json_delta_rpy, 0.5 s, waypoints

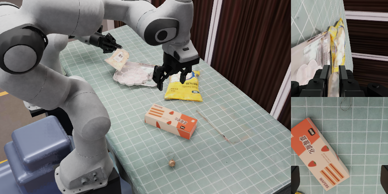R 327 -261 308, -3 0 -100, -100 4 3, 85. L 394 337 101, 66 -71 -25, 17 -18 97, 11. Camera -175 -952 1029, 36 64 -68, 87 -50 0

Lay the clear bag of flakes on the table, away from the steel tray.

{"left": {"position": {"x": -106.0, "y": 59.3, "z": -15.9}, "rotation": {"roll": 1.0, "pitch": 0.7, "yaw": -9.6}}}
